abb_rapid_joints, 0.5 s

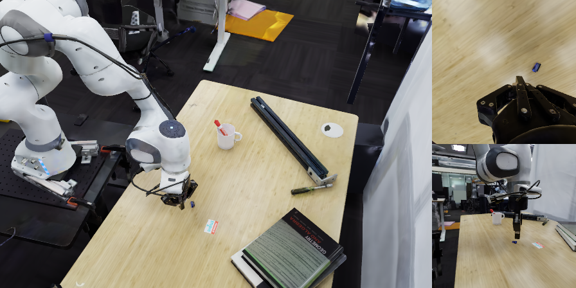R joints -16 22 6 -137 -7 161 36, 491 -85 61, 1 -1 -100, 66 75 0, 0. Camera 756 -743 1061, -15 69 -71, 98 21 0
MoveAbsJ [-16.0,22.3,5.6,-136.8,-7.5,161.0,36.5], vmax, fine, tool0;
g_MoveTo 0.5;

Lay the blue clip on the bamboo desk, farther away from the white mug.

MoveAbsJ [-13.5,23.6,4.9,-135.5,-6.3,160.7,45.3], vmax, fine, tool0;
g_MoveTo 44.0;
